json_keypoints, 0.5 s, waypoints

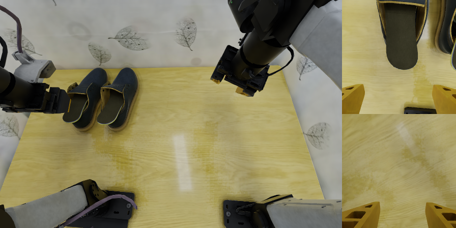R 307 -116 200, 18 7 -98, -39 -91 -14, 46. L 227 348 184, 14 5 -99, 5 -100 -4, 68. Camera 54 1 562, 41 6 -91, 7 -100 -4
{"right": {"points": [285.6, -124.5, 317.3, 320.0, -86.2, 204.1, 294.7, -146.0, 195.1]}, "left": {"points": [209.6, 342.0, 302.2, 228.8, 304.3, 181.6, 224.4, 392.0, 185.5]}}

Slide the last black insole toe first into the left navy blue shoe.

{"right": {"points": [285.7, -124.7, 317.0, 320.0, -86.5, 203.8, 294.8, -146.3, 194.9]}, "left": {"points": [205.2, 344.3, 314.8, 227.1, 312.0, 193.0, 222.5, 399.9, 201.0]}}
